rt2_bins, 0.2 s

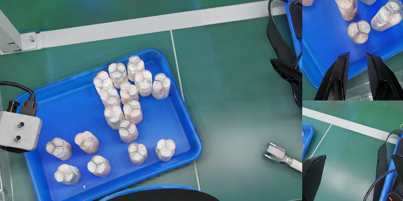R 297 -264 181, 72 35 -60, 40 -92 -5, 82. L 226 202 100, -11 -40 -91, -95 31 -2, 21. Camera 101 6 707, 27 -4 -96, -14 -99 0

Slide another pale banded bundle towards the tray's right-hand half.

0 128 128 128 128 128 128 0 129 125 110 126 132 116 194
